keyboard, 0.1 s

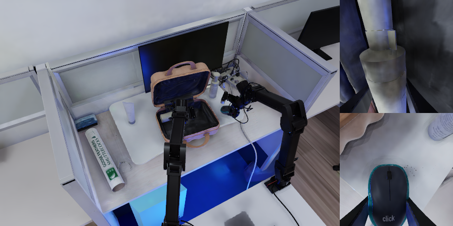R 347 1043 869, -35 91 24, 41 -8 91, 51. L 15 1050 841, -22 73 64, 26 68 -69, 48. Camera 1092, 0 77 63, 100 0 0

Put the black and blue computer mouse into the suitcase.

R> x41 L> z14
